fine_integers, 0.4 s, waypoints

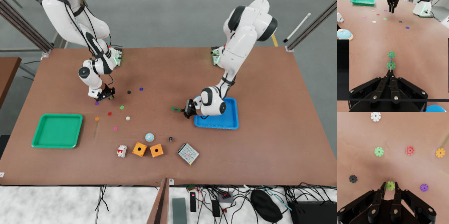R 355 -458 36, 0 0 -100, 49 -87 0, 31. L 481 125 44, -24 -60 -77, -96 23 12, 2. Camera 848 29 1043, -34 -1 -94, 0 100 -1
35498,-45764,3618,-30350,-8027,47,3074,48062,12539,4394,15865,-19225,4323,209

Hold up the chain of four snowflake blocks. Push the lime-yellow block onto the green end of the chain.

35239,-45881,3791,-30402,-8087,32,48,47150,12637,5120,15748,-19145,4207,0
